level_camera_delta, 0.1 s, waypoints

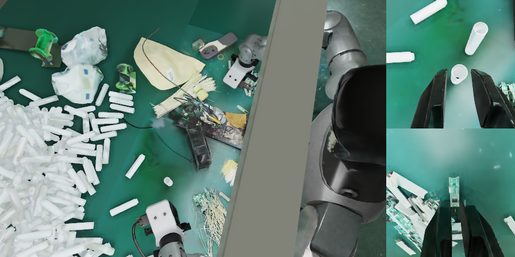R 166 692 421, 1 100 -1, -76 1 65, 7. L -73 609 -4, -24 72 66, 94 0 34, 24. Camera 705, 0 95 33, 100 0 0

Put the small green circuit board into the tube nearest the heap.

R480434455484492510493 L523454525506524504501
